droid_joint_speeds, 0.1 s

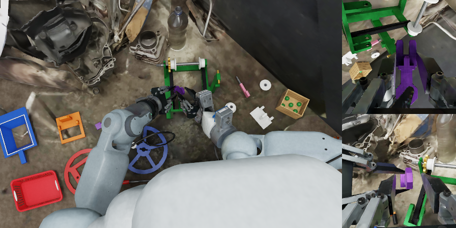R joints -35 39 -59 123 60 9 48, 376 -15 303, 76 43 -48, 37 -90 -22, 35. L joints 76 -71 -12 -117 -137 -17 -51, 391 9 269, 51 -55 -66, 85 21 48, 26. Camera 104 48 1194, 22 -2 -98, -9 -100 0

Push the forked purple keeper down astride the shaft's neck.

[0.01, 0.05, 0.01, -0.06, 0.01, 0.00, 0.00, 0.69, 0.00, 0.00, 0.00, 0.00, 0.00, 0.00, 0.00, 1.00]
